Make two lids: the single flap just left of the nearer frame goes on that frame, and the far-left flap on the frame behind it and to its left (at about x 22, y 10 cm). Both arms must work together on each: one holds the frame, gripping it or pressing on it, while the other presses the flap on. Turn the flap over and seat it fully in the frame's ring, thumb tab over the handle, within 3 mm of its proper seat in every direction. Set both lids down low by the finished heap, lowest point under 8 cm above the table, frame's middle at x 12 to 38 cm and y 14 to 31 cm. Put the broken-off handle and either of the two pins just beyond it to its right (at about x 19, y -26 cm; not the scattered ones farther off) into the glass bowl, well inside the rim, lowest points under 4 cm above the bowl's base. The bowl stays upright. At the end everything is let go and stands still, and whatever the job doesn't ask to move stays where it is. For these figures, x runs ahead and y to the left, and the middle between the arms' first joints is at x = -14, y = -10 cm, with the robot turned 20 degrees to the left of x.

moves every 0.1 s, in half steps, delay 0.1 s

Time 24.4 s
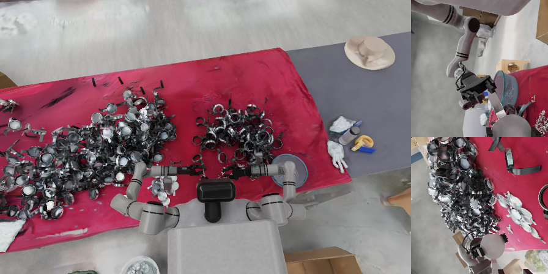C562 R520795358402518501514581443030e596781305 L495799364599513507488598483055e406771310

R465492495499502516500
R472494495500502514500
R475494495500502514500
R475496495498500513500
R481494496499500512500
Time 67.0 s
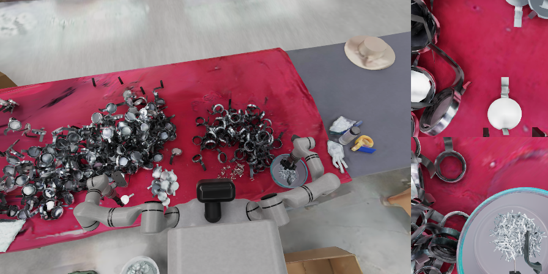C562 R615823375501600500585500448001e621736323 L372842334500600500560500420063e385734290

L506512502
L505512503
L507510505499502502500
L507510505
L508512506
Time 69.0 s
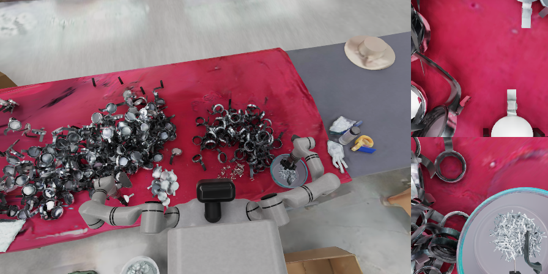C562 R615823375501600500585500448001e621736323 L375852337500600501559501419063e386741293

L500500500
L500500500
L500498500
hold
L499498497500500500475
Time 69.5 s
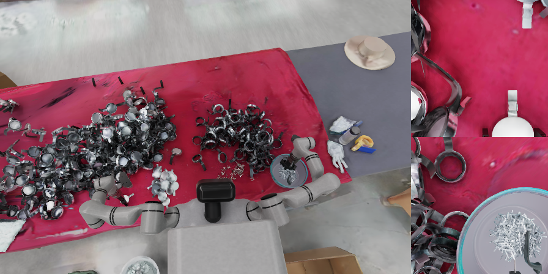C562 R615823375501600500585500448001e621736323 L375852337500600500559500419065e386741294

L499498497500500500475
L498498499500500500483
L498498499500500500485
L498498499500500500485
L498498499500500500485
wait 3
R498522499 L500470500
R498546499 L506440502
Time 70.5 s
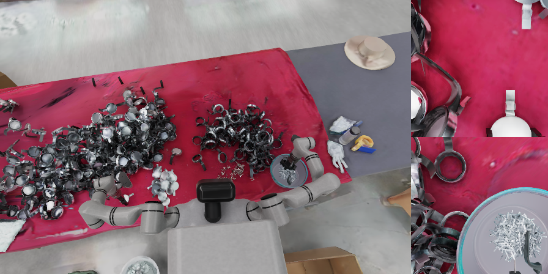C562 R615824375501600500585500448001e621737323 L375851337500600501559500419055e386740293

R498560496 L505424503
R498538499 L499454497
R498534499 L520468502505506496490
R502544501 L550468508511514488490
R499550497 L557462512513516487490
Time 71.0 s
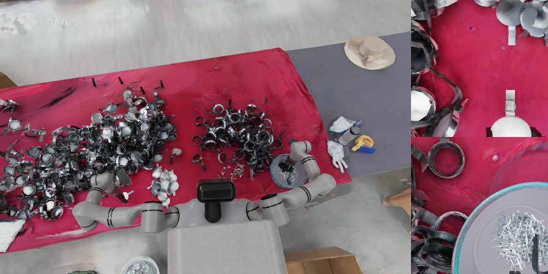C562 R615835375501600501585500448001e620743324 L380838338503600504556501417055e385731290

R498544496 L555468509512514489490
R498540499 L560470512513514487490
R498540499 L564470513513514487490
R498526499 L542480507508508491490
R497516501 L542482507508510491490
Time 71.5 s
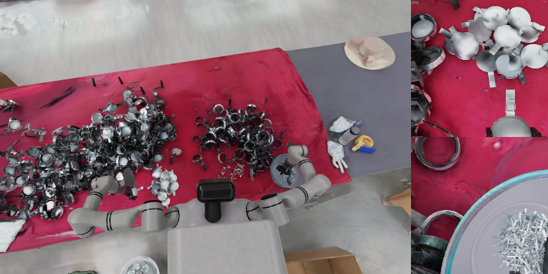C562 R615845375501600500585499447001e617748324 L395830342515598514546506411055e385726283

R500516500 L555476511512514489490
R500518500 L567470515515514486490
R500512500 L542480507508508491490
R499504502500500500514 L543480508508508491490e504510483
R499500502500498500514 L557474512512514489490e504514481
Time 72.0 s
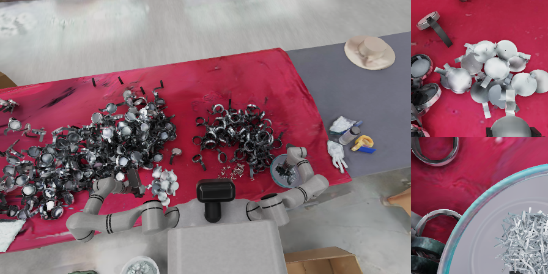C562 R615849375501600500585500447002e616750325 L407824345526594522538511408055e386725279

R500500500500498500511 L570474512515516486490
L547484506508510491490
R500472500 L546482510508508491490
R500442500 L559476514512512489490
R504426501 L570472514515516486490
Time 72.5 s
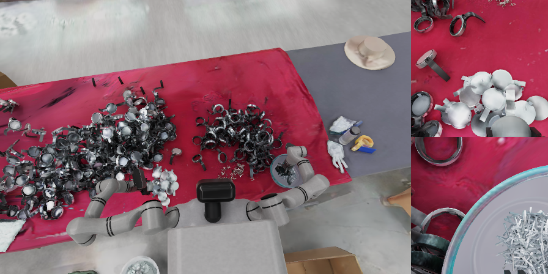C562 R614845375500600500586500448013e617749324 L421819348536589528528518406055e387727276

R507452497e510484492 L548482508510510490490
R505452496e507484493 L545484509510510490490
R503440492 L555482511512514486490
R503426499 L567478515514516483490
R504454501 L542486509510510490490
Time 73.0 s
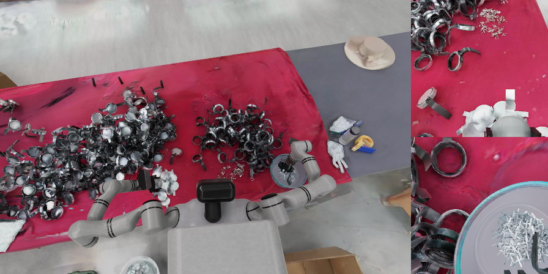C562 R614830375500600500586500448013e620742323 L435813351549581532519525405055e387732274

R494454498499500502517 L540488508510510490490
R483440493498502503517 L549486510515516486490
R486440500502500501512 L546488510515514486490
R467458495500500514500 L550488512516516484490
R446466487500502529500 L560484515518520481490
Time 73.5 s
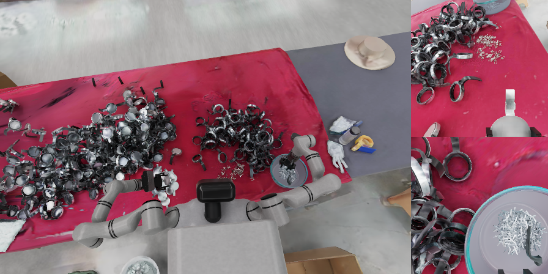C562 R611817375497600500585503448030e622735323 L445810353561572534511535407055e388740274

R457478488499502523500 L549488510513514485490
R456486487498502520500 L546490507512512486490
R437486486499502526500 L552490509514516483490
R440488485499500523500 L549490510513516485490
R441488484497500525500e498524492 L551490511513516485490
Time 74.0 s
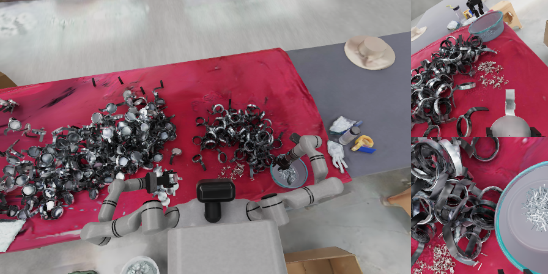C562 R597812372475597500582521447030e622736320 L457807356574558533503547412055e391751277

R433486485498502528500e498530489 L556488510516518484490
R441490484497502525500 L550488508513516485490e521548522
R441488484497500525500 L550488508514516483490e523548526
R433484485498500528500 L555488511517518482490
R440488485499500523500 L553488507513516485490
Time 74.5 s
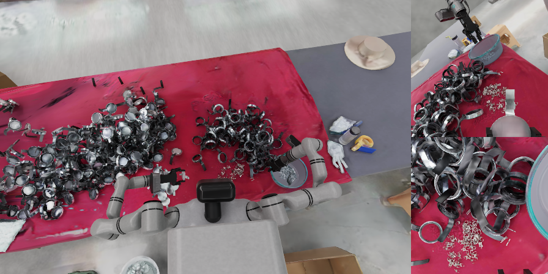C562 R582808370455589500575538446030e622742318 L469805359585544528497558419055e396761283

R440488485500502524500 L552488509513516485490
R431484487500502529500 L556488510516518484490
R440486488497502525500 L552488506513516485490
R440486488497502525500 L552488506513518485490
R433484488500502529500 L555488509516520484490
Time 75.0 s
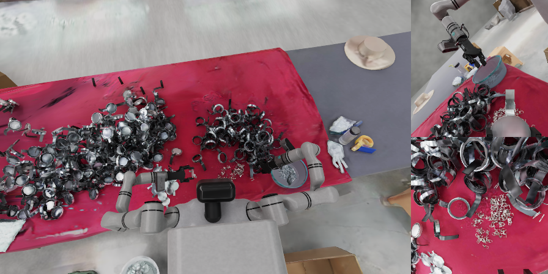C562 R566805366436577500565553445030e621748315 L481803361593529520494569428055e402770293

R440486488499500526500 L553486507513516485490
R440486488500500524500 L553486507513516485490
R431482487500502529500 L556488507517520482490
R439484487499502526500 L552486506513518485490
R439484490499502526500 L530490502506510492490
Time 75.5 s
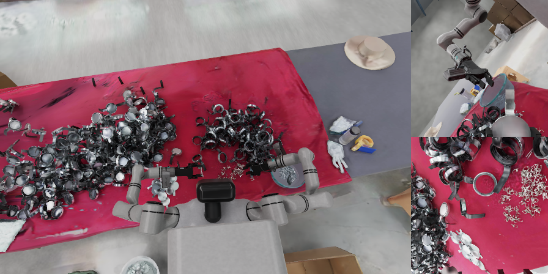C562 R550801363420561500550566444030e618756312 L493800364598515509494579439055e409775305

R433482488500502529500 L511496498
R440486488499500523500 L502500497
R440486488499500526500e466548489
R433482488498502530500e460554484
R444488486497500525500
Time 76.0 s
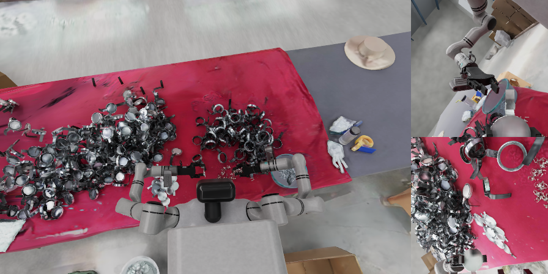C562 R535797361409541501534576444030e612766308 L496799364599512507494580441055e411776308

R446488487499500526500
R436484487498502530500
R447488488499502523500
R454490490499502523500
R454492490500502524500
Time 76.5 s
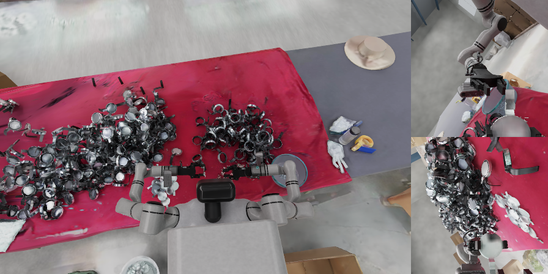C562 R521795358402520501516581443030e603776305 L496799364599512507494580441055e411776308

R453492487499502523500
R470492494497502515500
R477496494498500513500
R479496495500500514500
R477494491498500513500
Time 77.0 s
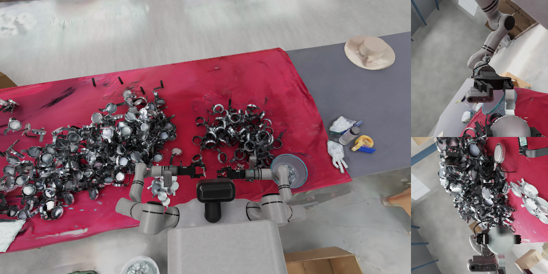C562 R513794356400505502503582443030e595781303 L496799364599512507494580441055e411776308

R482494495498500511500
R486496495499500509500
R486496495500500507500
R486496495500500507500
R488498496500500507500
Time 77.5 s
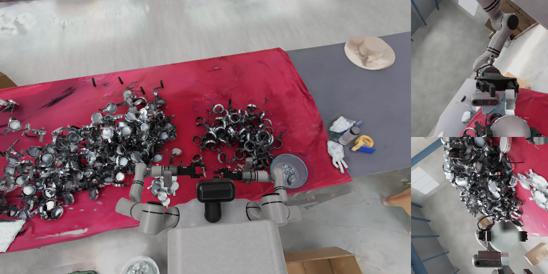C562 R508793355400498502497582443030e591783302 L496799364599512507494580441055e411776308

R491498496500500507500
R493496495
R497496498
hold
hold
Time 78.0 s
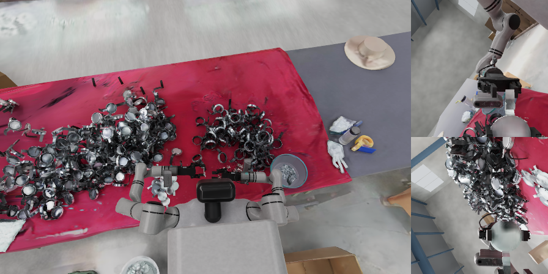C562 R507793354400494502494582443030e589785302 L496799364599512507494580441055e411776308

hold
R481496499
R467496499
R471500500
R477500501
R477500501
R478500500e504498498
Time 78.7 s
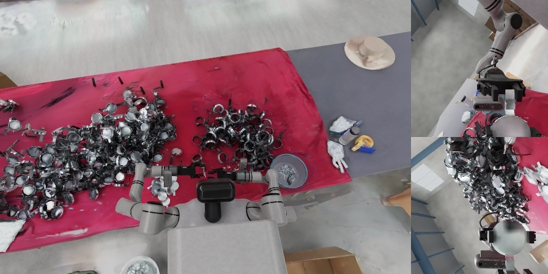C562 R501792354400494502494582443030e587786302 L496799364599512507494580441055e411776308

R483500500e509496497
R492500502500502500500
R493500503
R489500502
R487500501
